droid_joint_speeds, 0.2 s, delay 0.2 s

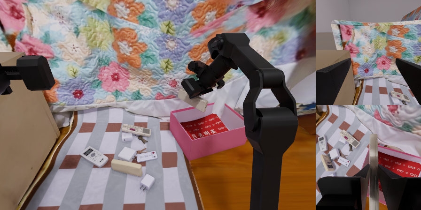R joints 1 115 123 -77 -23 -30, 445 -174 235, 31 40 -86, 59 -79 -15, 12. L joints 5 37 62 -23 0 0, 246 271 445, 100 9 4, 9 -100 -1, 86. Camera -121 -22 569, 84 -2 -55, -3 -100 0

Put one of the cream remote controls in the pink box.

[0.01, 0.00, 0.00, -0.01, 0.00, -0.01, 1.00, 0.00, 0.00, 0.00, 0.00, 0.00, 0.00, 0.00]
